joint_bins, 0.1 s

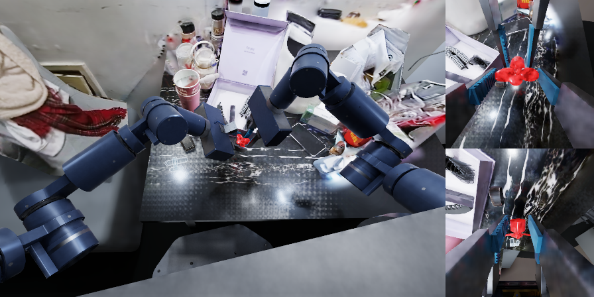R joints 142 -87 45 83 54 -101 -36, 480 -184 115, -2 34 -94, -100 -4 1, 28. L joints -122 -117 149 -60 -35 58 29, 480 -154 115, 2 -70 -71, -100 -4 0, 58. Torso joints 567. Base. Head -12 62. Camera 152 -16 705, 47 -12 -88, -21 -98 2

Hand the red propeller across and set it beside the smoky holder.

129 130 130 130 130 125 128 82 128 128 128 128 128 128 128 144 128 128 128 128 128 128
